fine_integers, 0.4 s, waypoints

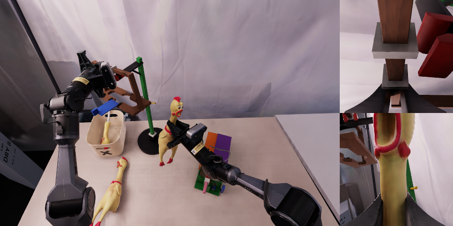R 397 36 371, 74 62 25, 67 -72 -18, 18. L 507 282 562, 98 -15 -8, -10 -14 -98, 12. Camera -63 51 894, 70 -1 -71, -3 -100 -2
39748,3598,37143,-15450,-4032,-18585,1849,50739,28194,56230,-13157,13163,-13826,1186

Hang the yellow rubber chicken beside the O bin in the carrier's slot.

39802,3614,37171,-15388,-4015,-18610,0,50460,27825,56805,-12558,12558,-12877,0
